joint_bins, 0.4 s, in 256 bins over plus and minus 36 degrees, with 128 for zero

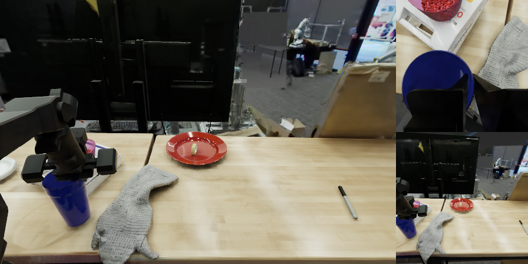R joints 37 70 58 -55 0 3, 219 166 139, 32 24 -92, 57 -82 -2, 4. Camera -61 -246 510, 82 30 -48, 36 -93 3

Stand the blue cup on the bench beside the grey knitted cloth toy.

93 134 186 75 114 96 0
